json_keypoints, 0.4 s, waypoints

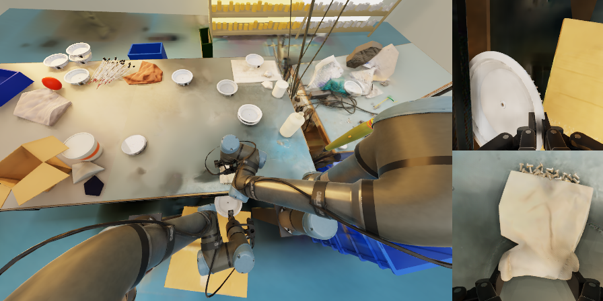R 318 -52 6, 0 0 -100, -19 98 0, 75. L 35 -57 -63, 37 2 -93, -93 -6 -37, 9. Camera 89 7 757, 40 -8 -91, -8 -100 5
{"right": {"points": [318.1, -51.8, 126.2, 326.6, -98.8, 6.2, 308.7, -5.1, 6.2]}, "left": {"points": [-10.2, -59.4, 48.5, 21.0, -57.5, -68.2, 48.1, -55.7, -57.3]}}

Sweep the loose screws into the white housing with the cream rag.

{"right": {"points": [292.7, -52.3, 126.5, 301.4, -99.2, 6.4, 283.5, -5.3, 6.5]}, "left": {"points": [-10.2, -59.7, 48.4, 25.2, -57.3, -66.7, 44.0, -56.0, -59.1]}}
